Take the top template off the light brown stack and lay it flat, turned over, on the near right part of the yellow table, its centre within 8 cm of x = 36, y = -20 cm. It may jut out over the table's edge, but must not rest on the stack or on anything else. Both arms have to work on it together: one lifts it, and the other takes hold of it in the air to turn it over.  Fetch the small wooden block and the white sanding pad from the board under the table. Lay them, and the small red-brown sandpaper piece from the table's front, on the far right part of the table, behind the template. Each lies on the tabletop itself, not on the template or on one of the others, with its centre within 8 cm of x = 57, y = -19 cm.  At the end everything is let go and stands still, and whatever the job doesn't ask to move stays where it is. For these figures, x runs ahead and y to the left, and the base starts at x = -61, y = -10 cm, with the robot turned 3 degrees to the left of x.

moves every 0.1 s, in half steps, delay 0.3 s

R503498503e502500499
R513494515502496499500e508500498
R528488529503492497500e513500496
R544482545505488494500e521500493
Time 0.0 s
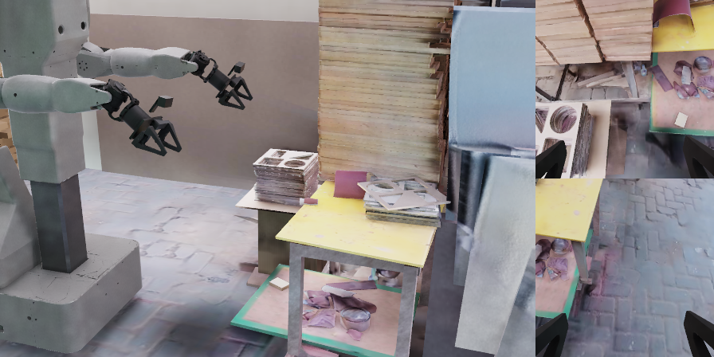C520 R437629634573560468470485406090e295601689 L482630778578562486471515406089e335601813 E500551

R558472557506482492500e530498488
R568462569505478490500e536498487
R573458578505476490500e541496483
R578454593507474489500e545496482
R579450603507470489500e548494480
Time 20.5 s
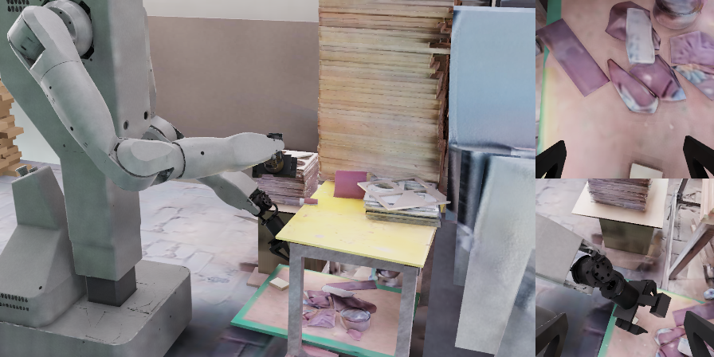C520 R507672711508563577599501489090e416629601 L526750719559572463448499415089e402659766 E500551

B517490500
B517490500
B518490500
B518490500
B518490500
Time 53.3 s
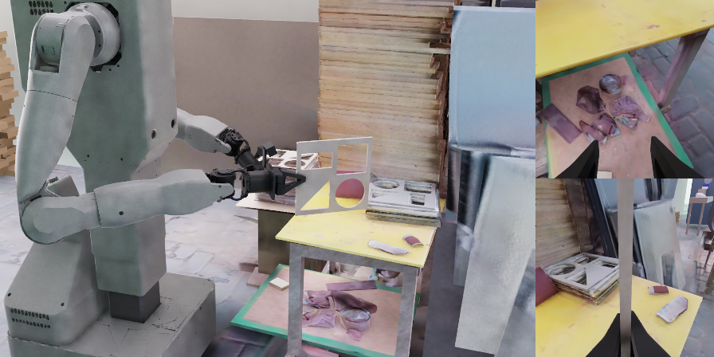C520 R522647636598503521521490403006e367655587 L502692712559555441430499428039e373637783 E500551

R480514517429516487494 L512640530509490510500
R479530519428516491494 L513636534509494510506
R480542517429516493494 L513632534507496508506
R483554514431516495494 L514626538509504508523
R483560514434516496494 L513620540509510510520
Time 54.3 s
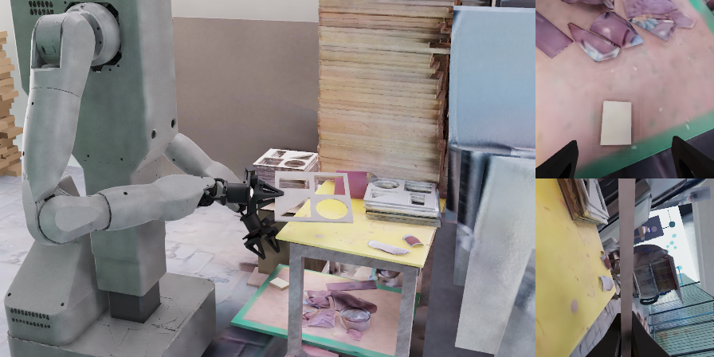C520 R509668648600504494503403477006e373652580 L503757729547574451429499430081e391648774 E500551

R485546524493508498494
R490526516e473520548
R496508508e477514533
R497500503
R499498503
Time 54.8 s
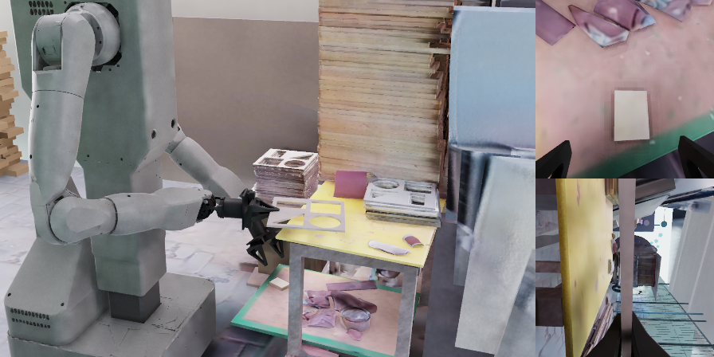C520 R507679651599503485503400500006e374655586 L505759731547574452428500430082e397650773 E500551

R500496500
R500496500
hold
hold
hold
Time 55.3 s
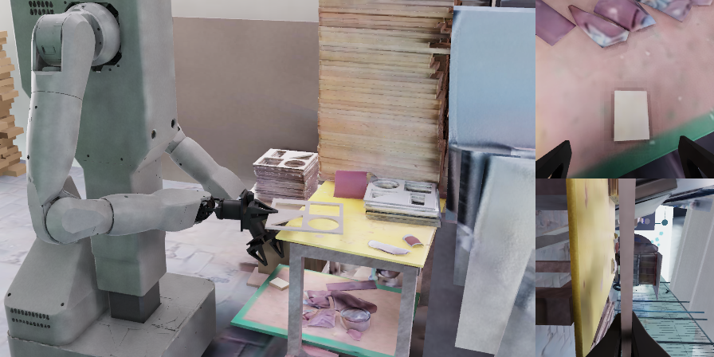C520 R506679651599503485503400499006e372656589 L505759731547574452428500430082e397650773 E500551

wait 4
R500512500 L512530486
R498522501 L522558470503498497500
R496530501503502501494e467514542 L530572457505498496500
R492534502e456516554 L537566444505498494500
R488540510 L531552465
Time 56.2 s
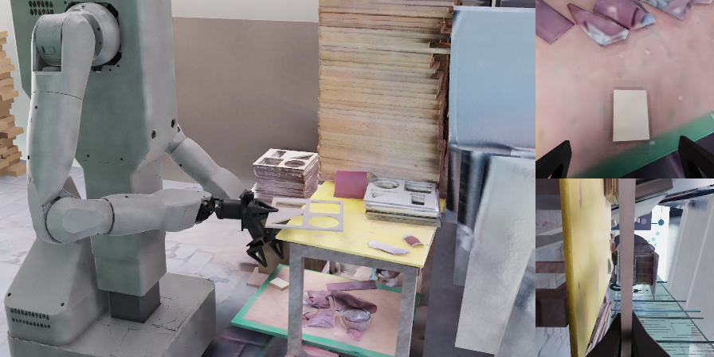C520 R507679651599501485501400500006e371656591 L505765730547575453429501430082e399651769 E500551

R486542517504496505494 L521542487
R495530504e475508535 L511528503
R501516496e475508539 L506522511
R496512501503502501539 L504510505500500500460
R491514518503498503539 L504504501500500500460
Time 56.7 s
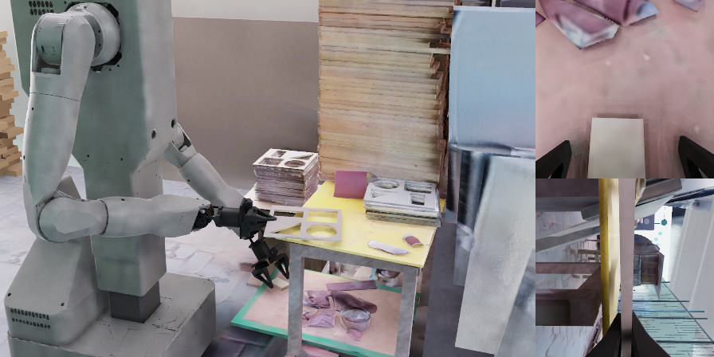C520 R506685652599502486502400499006e366658598 L510776721550574454429503429082e408656758 E500551

R496510508501500502531 L506500500502500499460
R498508501501500502511 L506502500502500499460
R499508498 L503504501500500500460
R499510498 L504504501500500500460
R499508498 L504502499500500500460
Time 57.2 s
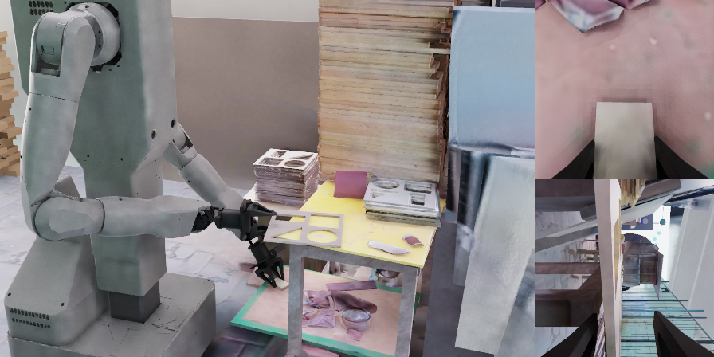C520 R506686652599502485501400498044e363658603 L509778723549574455430503429042e409657758 E500551

R499506498
R455504504500492500500 L496458495
R455504504500492500500e471492467 L497458497e467494527
R468510500e488492464 L497474499e480496517
R491516499e513498469 L490508516e495502506
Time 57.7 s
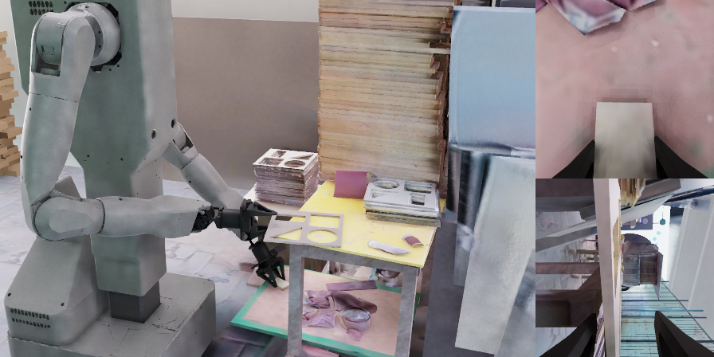C520 R505685652599501486501400498044e362658601 L510776722549575455430503429042e409656758 E500551

R460498500500490500500 L489462506
R426492477499480498500 L487416498
R396502451498474501500 L486388496
R422524458495484506500e433462435 L487436504
R459516477497492503500e462482474 L489482506
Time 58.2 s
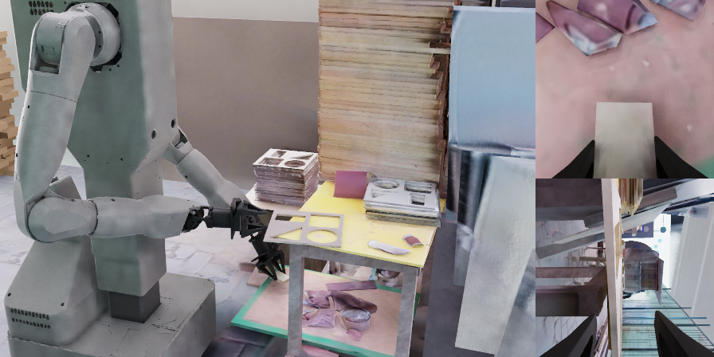C520 R497684654600501493501400497044e359656594 L510767720549574455430503429042e404655762 E500551

R489502499 L490510507
R501494510 L496506501
R502498506
R501500504
hold
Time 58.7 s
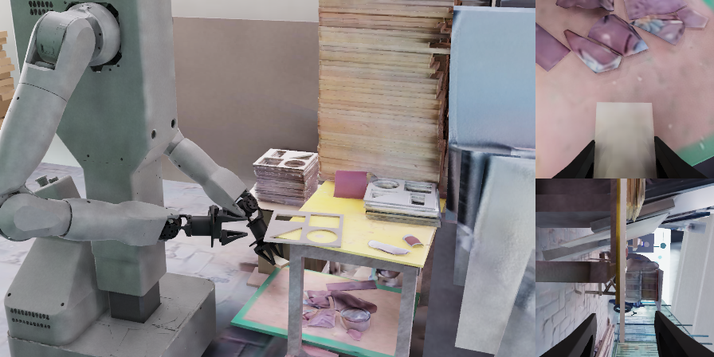C520 R485687647600503502503400499044e349649583 L508755721549574455429504429042e395651769 E500551

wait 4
L507454496496490495490
L512406492491480492490
L513380489487474492490
L505386490487474494490
L501388485487476494490
L500388481487476492490
